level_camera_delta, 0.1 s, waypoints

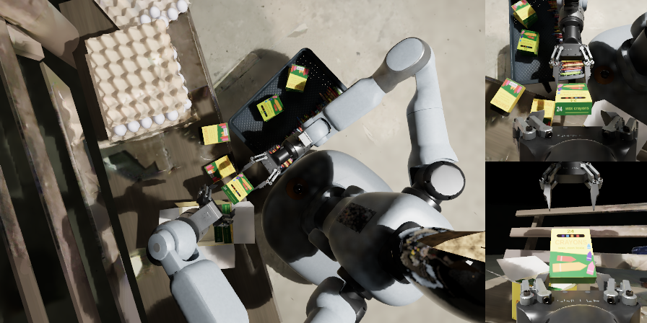R 13 1089 -12, -80 -6 -59, -59 -1 81, 66. L -51 974 -58, 34 90 27, 59 2 -81, 86. Camera 1242, 0 100 5, 100 0 0

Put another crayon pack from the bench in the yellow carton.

R500500500500500500483 L515541508500501499501
